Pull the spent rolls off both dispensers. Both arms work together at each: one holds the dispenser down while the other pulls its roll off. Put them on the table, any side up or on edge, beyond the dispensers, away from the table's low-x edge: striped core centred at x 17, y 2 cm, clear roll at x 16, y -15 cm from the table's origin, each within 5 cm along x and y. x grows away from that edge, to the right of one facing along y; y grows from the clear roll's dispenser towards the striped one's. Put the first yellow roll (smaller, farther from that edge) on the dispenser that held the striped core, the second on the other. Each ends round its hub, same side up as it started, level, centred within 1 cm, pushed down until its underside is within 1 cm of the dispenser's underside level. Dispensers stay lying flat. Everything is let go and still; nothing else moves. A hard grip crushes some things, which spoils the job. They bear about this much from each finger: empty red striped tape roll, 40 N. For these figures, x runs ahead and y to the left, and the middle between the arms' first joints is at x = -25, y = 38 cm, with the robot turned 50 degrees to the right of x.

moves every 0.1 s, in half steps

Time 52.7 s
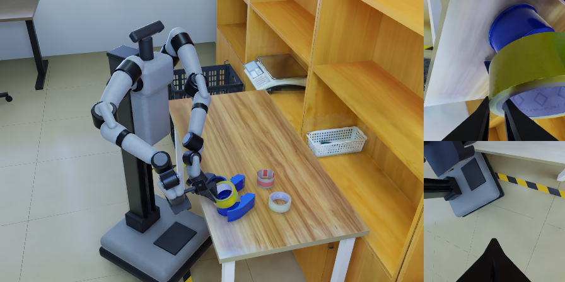C534 R471777547506589546544539419000e406699581 L505788567558581486565465568015e483707654

L488532493e491528497
L494528499e504528502
L501520504
L504514507
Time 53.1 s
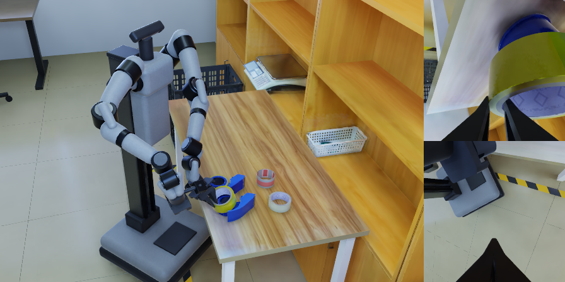C534 R471777547506589546544539419000e406699581 L504793567557581486565466568015e482711654

L513508508498502501490
L513504508
L514500510494500509490
L514498507488500515490e551512533
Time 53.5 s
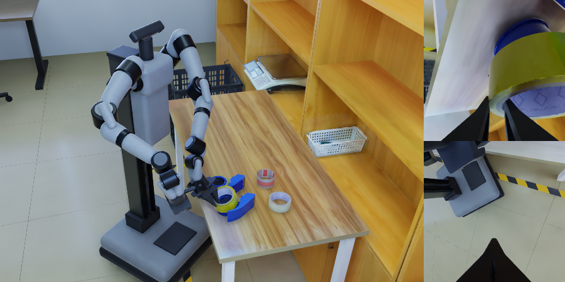C534 R471777547506589546544539419000e406699581 L505794568553583483567471568015e487712657

L519500507485500517490e555514538
L523506513486498519490
L521506513487498521490
L517504510486498522490
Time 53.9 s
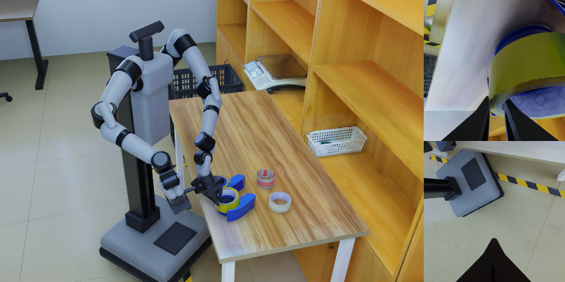C534 R471777547506589546544539419000e406699581 L508795570542587475570486570015e496714664

L508500502485498517490
L501504497487498516490
L493508493492498513490
L486512490494498509490
